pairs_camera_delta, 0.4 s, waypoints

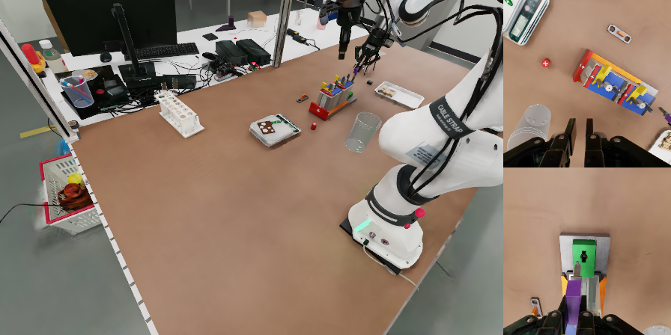R 531 -494 1170, -36 77 53, 70 59 -40, 15. L 347 -435 902, 14 57 81, 25 -81 53, 16. Camera 672, 8 -66 -75

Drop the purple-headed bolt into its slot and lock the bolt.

R: position x=-9 y=+27 z=+18 rotation rx=-2.9 ry=+1.1 rz=-0.3 grip=-15 | L: position x=+0 y=+0 z=+0 grip=+1
